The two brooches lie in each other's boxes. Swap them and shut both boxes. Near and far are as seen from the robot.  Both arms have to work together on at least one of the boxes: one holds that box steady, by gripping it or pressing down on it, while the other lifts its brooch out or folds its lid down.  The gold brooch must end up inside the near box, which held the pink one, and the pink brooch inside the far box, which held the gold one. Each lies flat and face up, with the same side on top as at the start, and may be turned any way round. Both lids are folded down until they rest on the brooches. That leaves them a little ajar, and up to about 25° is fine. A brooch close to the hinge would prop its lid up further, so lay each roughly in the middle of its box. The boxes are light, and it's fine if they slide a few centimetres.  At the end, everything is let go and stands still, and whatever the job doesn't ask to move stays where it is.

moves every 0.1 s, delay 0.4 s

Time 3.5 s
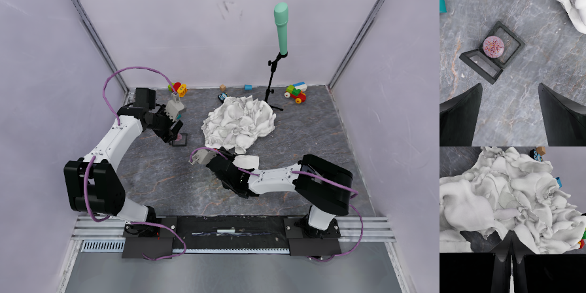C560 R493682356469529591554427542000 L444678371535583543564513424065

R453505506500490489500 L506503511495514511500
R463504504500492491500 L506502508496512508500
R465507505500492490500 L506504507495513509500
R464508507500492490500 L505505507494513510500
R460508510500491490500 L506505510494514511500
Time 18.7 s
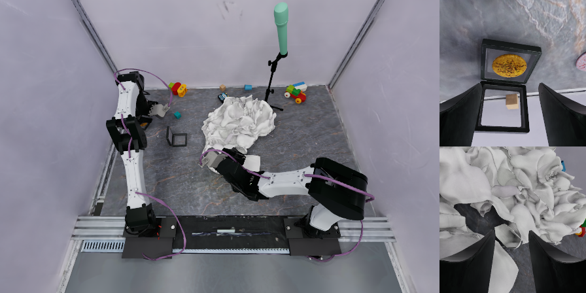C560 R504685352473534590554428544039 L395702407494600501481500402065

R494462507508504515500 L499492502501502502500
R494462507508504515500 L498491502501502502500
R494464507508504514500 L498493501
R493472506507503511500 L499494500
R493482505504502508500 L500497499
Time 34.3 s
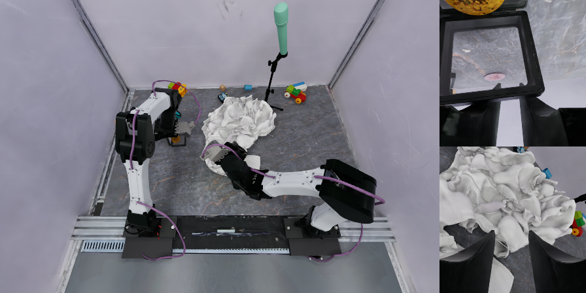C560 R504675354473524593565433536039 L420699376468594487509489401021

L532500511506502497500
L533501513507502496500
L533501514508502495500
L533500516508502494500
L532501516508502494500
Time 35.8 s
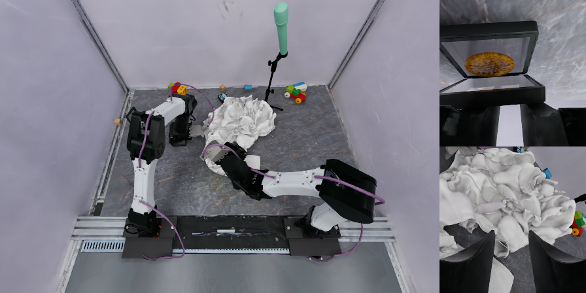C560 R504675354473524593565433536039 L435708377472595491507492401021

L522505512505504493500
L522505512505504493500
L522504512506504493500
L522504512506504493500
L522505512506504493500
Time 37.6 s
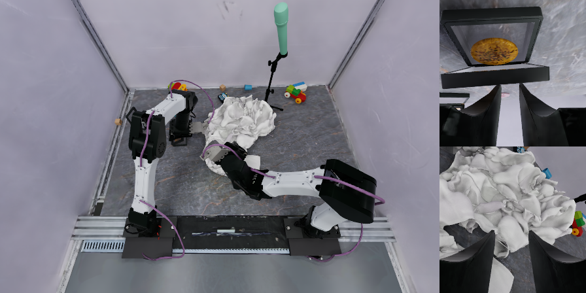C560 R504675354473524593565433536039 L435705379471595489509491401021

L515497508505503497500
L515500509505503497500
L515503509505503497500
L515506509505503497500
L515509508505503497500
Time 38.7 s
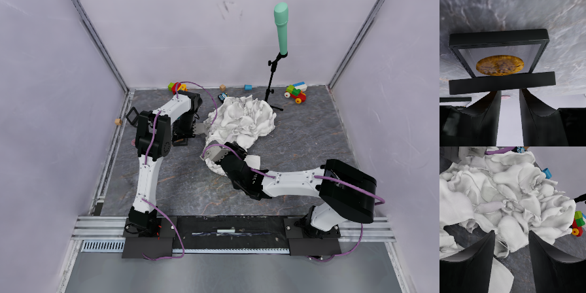C560 R504675354473524593565433536039 L437708380467594487510490401021

L520508509504503494500
L520508508504503494500
L520508508504503494500
L511496508504502496500
L502484507503500499500
L502478505502500499500
L504471503501501499500
L511475506501501499500
L517482508
L520492510
L519498508
L518499507503502499500
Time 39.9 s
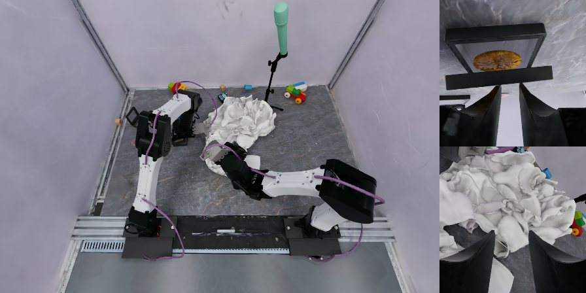C560 R504675354473524593565433536039 L437706379466593486510489401021

L517497507504503499500
L516496508504503498500
L516499508504503498500
L516502508504503497500
L516504508504503497500
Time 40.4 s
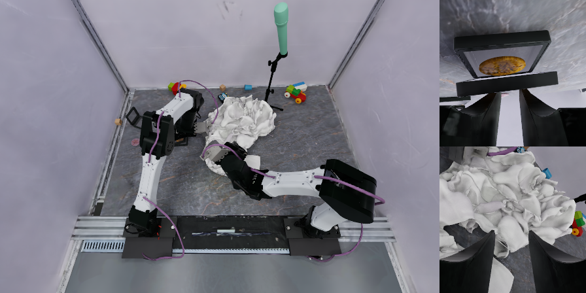C560 R504675354473524593565433536039 L438707380465592483513487402021

L516507508504503497500
L516509508504503497500
L516511508504503497500
L516511508504503496500
L517510508504503496500
L518510508504503495500
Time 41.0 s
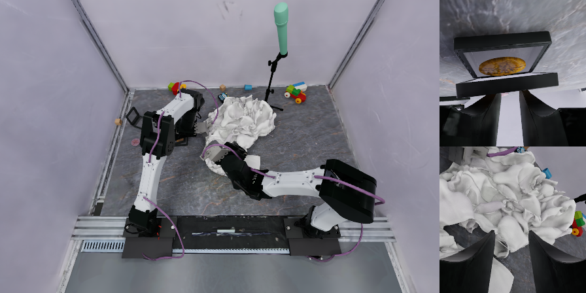C560 R504675354473524593565433536039 L438707380464592483513487402021

L518510508504503495500
L518510507504503495500
L518509507504503495500
L518509507503503495500
L520509507504503494500
L520509508504503494500
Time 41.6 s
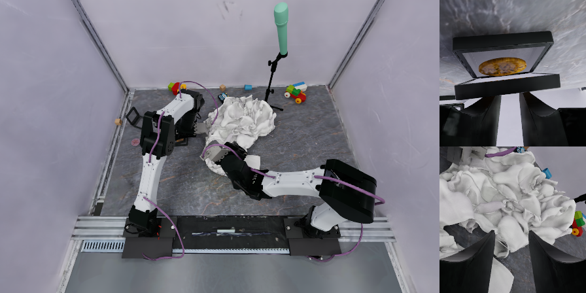C560 R504675354473524593565433536039 L438707380463591483513487402021

L511495508504502496500
L502480507503500498500
L492470505503498497540
L483459501502496496540
L469463502504494495540
L461466504508493493515
L459469508512493491511
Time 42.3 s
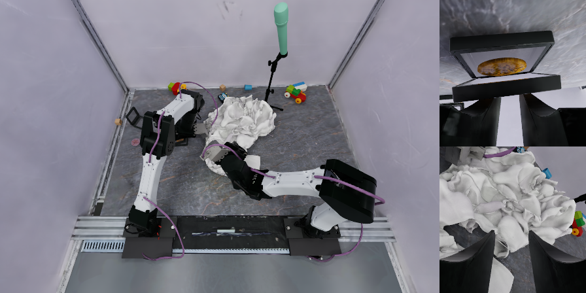C560 R504675354473524593565433536039 L437707380462591483513487402026

L472471509513497492500
L475475515514498492500
L474480516515498492500
L469482516515497491500
L474480515514497493500
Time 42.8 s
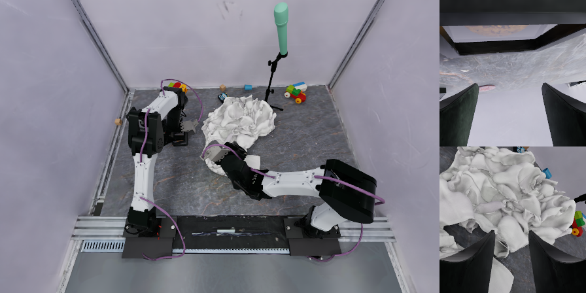C560 R504675354473524593565433536039 L422704376469592475527483405073

L470477518515497493500
L470477518516497493500
L467478517516497492500
L473477516515498494500
L470480517516497494500
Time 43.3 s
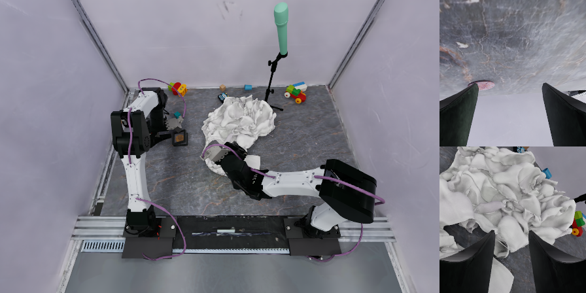C560 R504675354473524593565433536039 L408705376478595477536486408074

L472483518516497494500
L475484519516497494500
L483490519516497495500
L491496519515498496500
L500500519514499497500
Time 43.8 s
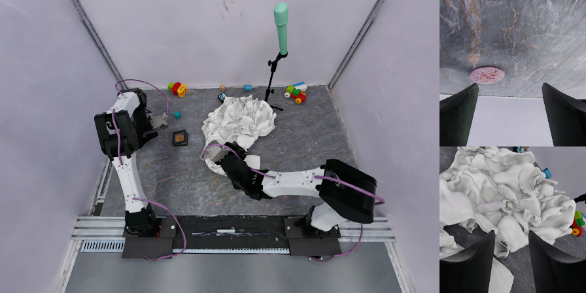C560 R504675354473524593565433536039 L395707376488597481546488412074

L503493521513501498500
L503491522512502499500
L505494522511502499500
L505494521511502499500
L505497521511502499500
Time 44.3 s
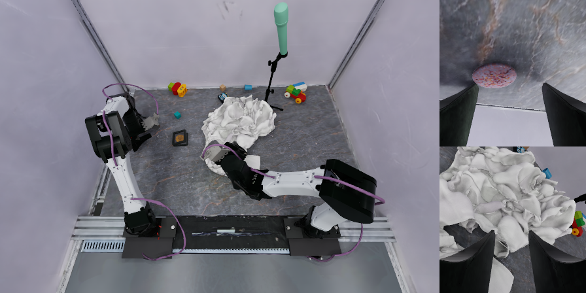C560 R504675354473524593565433536039 L388712375495599485552490415074

L505500521511502499500
L505502521510502499500
L505504521510503498500
L505507521510503498500
L505509521510503498500
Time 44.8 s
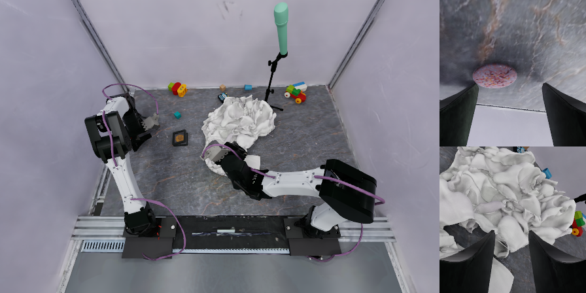C560 R504675354473524593565433536039 L388712375495599486553491416074

L505508521509503498500
L505508521509503498500
L505508521509503498500
L505508521509503498500
L505508521509503498500
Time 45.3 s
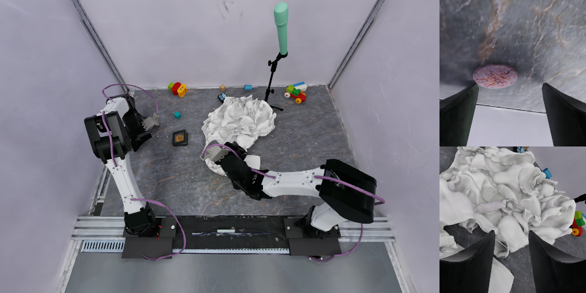C560 R504675354473524593565433536039 L388712375495599488553492416074

L505508521509503498500
L505508521509503498500
L505508521509503498500
L502496514506502499500
L498484508503500501500
L503481515506502500500
L507479522508503499500
L507479524509503499500
L507482524509504499500
L507488521508503499500
L507492519508503499500
L506494519508503500500
L505496519508504500500
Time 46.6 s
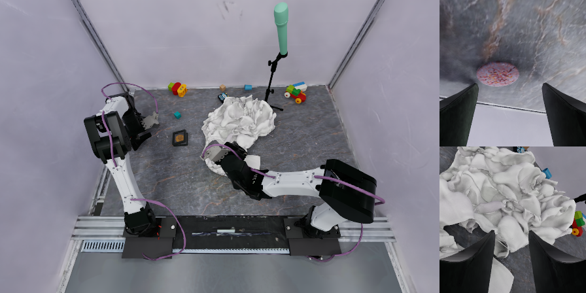C560 R504675354473524593565433536039 L388711376496599489554493416074

L505499517507503500500
L506501516506503500500
L506502515506503500500
L506504515506503500500
L506507514505504500500
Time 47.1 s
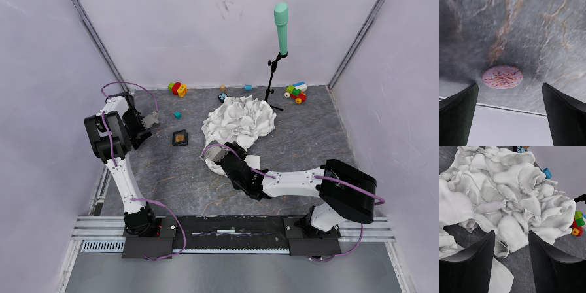C560 R504675354473524593565433536039 L388712377497600491554494416074

L506506513505504500500
L506506513505504500500
L506506513505503500500
L506506513505503499500
L506506513505503499500
L506506513505503499500
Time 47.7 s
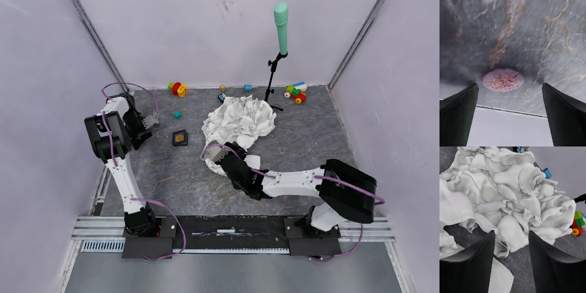C560 R504675354473524593565433536039 L389712377496600491554494416074

L506506513505503499500
L506506513505503499500
L502494512505502500500
L498481510504501501500
L504481513505502500500
L510480519506504500500
L510485521506504500500
L508489521507503500500
L508493519507503500500
L508495518507503500500
L508494518507503500500
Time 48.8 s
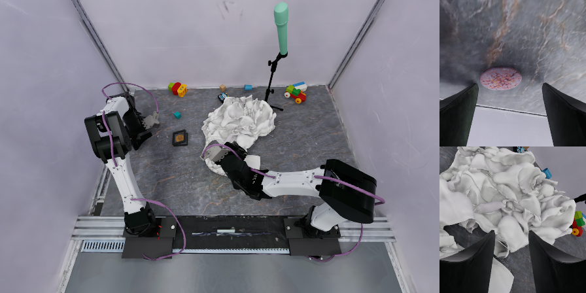C560 R504675354473524593565433536039 L389712377496599490554494416074

L508497518507503500500
L508500518507504500500
L508501518507504500500
L508504517506504500500
L508506517506504500500
L508507517506504500500
L508507517506504500500
L508507517506504499500
L508507517506504499500
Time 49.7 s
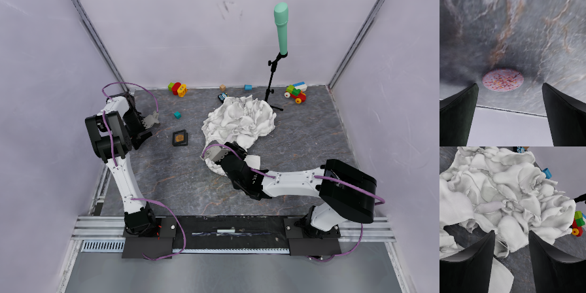C560 R504675354473524593565433536039 L389712378496599490554494416074

L508507517506504499500
L508507517506504499500
L508507517506504499500
L508507517506504499500
L508507517506504499500
L503494513505502500500
L499481510504501501500
L503481513505502500500
L509481519507504499500
L510485521508504499500
L508489521508504499500
L507492520508504500500
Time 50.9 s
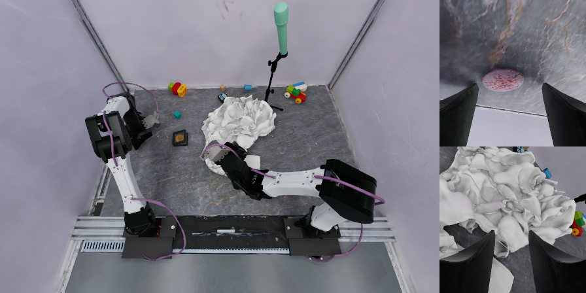C560 R504675354473524593565433536039 L389712377496599490554493416074

L506495520507504500500
L506495519507504501500
L506497519507504501500
L506500519507504501500
L506501518507504500500
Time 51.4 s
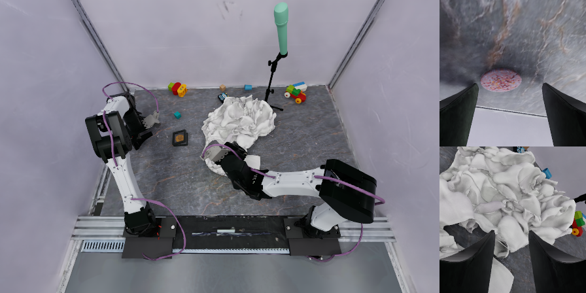C560 R504675354473524593565433536039 L389712377497599490554493416074

L506504517507504500500
L506507517506504500500
L506507517507504500500
L506507517506504500500
L506507517507504500500
L506507517506503500500
L507507517506503500500
L506507518506503500500
L506507517506504500500
L506507517506504500500
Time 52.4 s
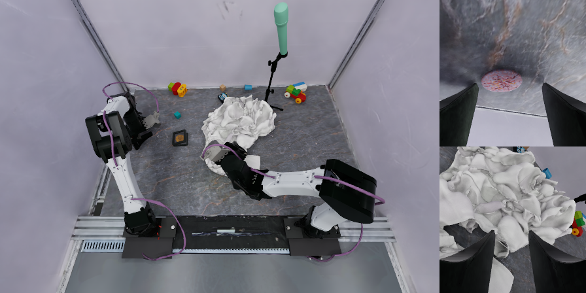C560 R504675354473524593565433536039 L389712378496599490554493416074

L506507517506504500500
L502494513505502500500
L499481509504501501500
L502481513505502500500
L508481519507505500500
L507485520507505500500
L507489521508504500500
L505492520508504500500
L505495520508504500500
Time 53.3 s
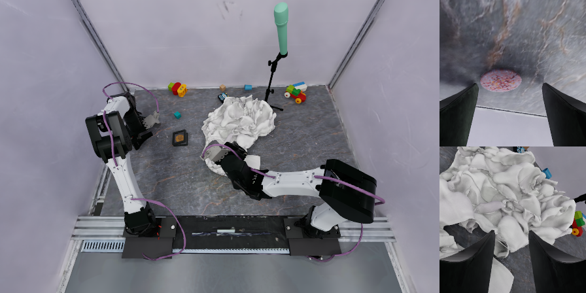C560 R504675354473524593565433536039 L389712377496599489554493416074

L505494520508504500500
L505497520507504500500
L505500519507504500500
L505501519507504500500
L505504519507504500500
L505507519507504500500
L505507519507504500500
L505507519507504500500
L506507518507504500500
L506507518507504500500
L506507518507504500500
L506506518507504500500
L506507518507504499500
L506507518507504499500
L506507518507504499500
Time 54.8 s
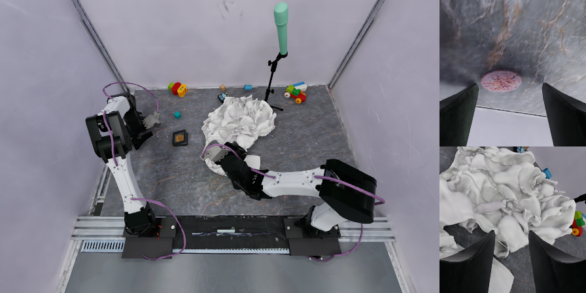C560 R504675354473524593565433536039 L389712377496599490554493416074

L502494514505502500500
L498482510504501501500
L502481514506502500500
L507481520507504499500
L507485521508504499500
L506488522508504500500
L505493519507504500500
L504496519507504500500
L504495519508504500500
L504497519508504500500
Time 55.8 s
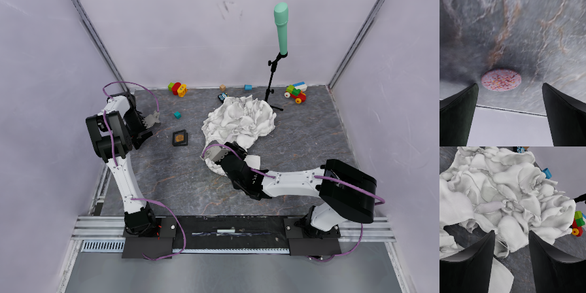C560 R504675354473524593565433536039 L390712378497599489554493416074

L504500519508504500500
L504501518507504500500
L504504518507504500500
L504507518507504500500
L504507518507504500500
L504507518507504500500
L505507518507504500500
L505507517507504500500
L505507517507504500500
L505507517507504500500
L505507517507504500500
L505507517507504500500
L505507517506504500500
L505506517506504500500
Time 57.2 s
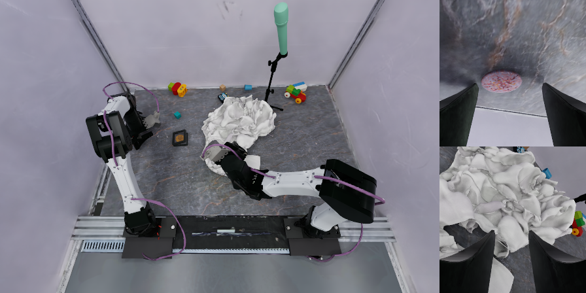C560 R504675354473524593565433536039 L390712378496599490554493416074

L505506517506504500500
L503499513505503500500
L502492508503502500500
L503488510505503500500
L504485515507504500500
L505485515507504500500
L505486515507504500500
L504486515507504500500
L504485515507504500500
L504485515507504500500
L505486515507504500500
L503486515507504500500
L503486514507503500500
L503486513506502500500
L502487511506501501500
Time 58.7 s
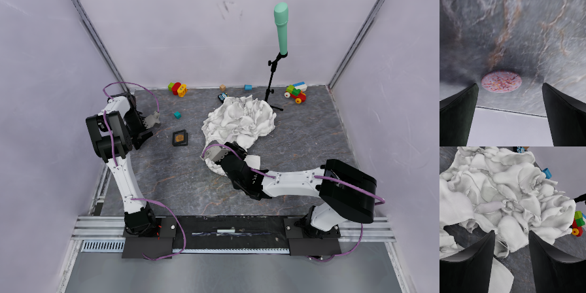C560 R504675354473524593565433536039 L390712378496599490554493416074

L500488509504501501500
L499492505
L498497501
L499501497
L499502496
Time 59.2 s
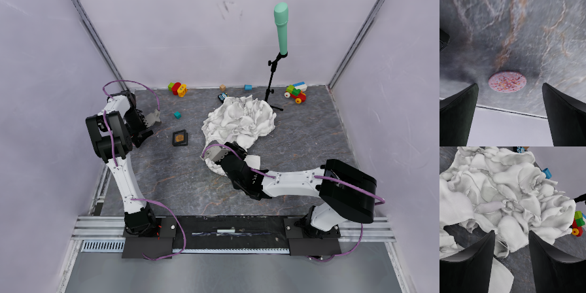C560 R504675354473524593565433536039 L391710380497600494552497414074

L499502496
L499502496
L499502496
L499502496
L499502497
L499502498
L499502498
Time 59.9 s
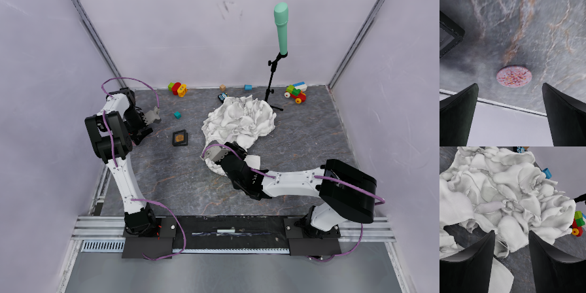C560 R504675354473524593565433536039 L390708382497600497551499414074

L499502498
L499502499
L499502499
L499505498
L499508498
L499510497
L498513497
L498515496
L498516497500499501500
L499517497
L498517498
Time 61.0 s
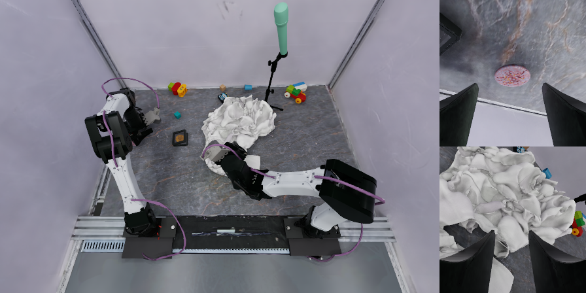C560 R504675354473524593565433536039 L390709381497600496551498414074

L498513499
L498510500
L499509499
L500509497
L500509497
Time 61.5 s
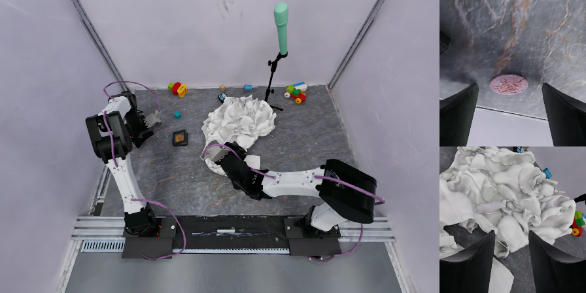C560 R504675354473524593565433536039 L390712381496600496551499414074

L500508497
L500506498
L500506498
L501506497
L501505497
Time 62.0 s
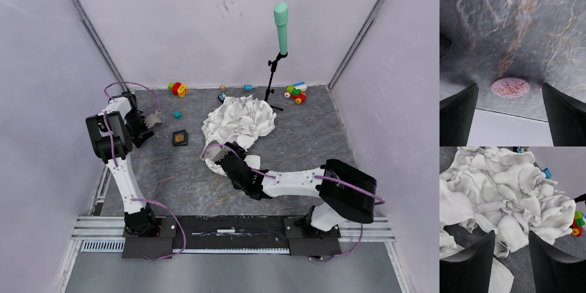C560 R504675354473524593565433536039 L390713381495600497551499414074

L501505497498499499460
L501505497498499499460
L501505497499499499466
L502505498499499498486
L502505498499499498486
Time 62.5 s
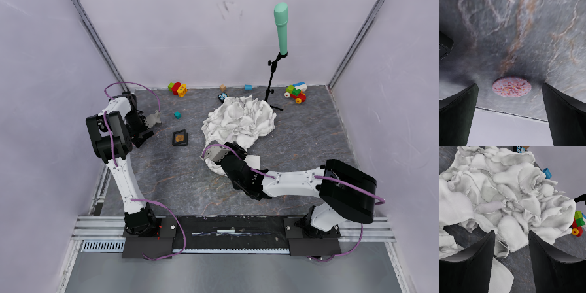C560 R504675354473524593565433536039 L390713381495600497551500414068

L502505497499500498486
L500495502501500500490
L498484507504500501490
L500470506502502500490
L502456505500504500490
L506452516500512500490
L510456526501520500490
L513466530499526500490
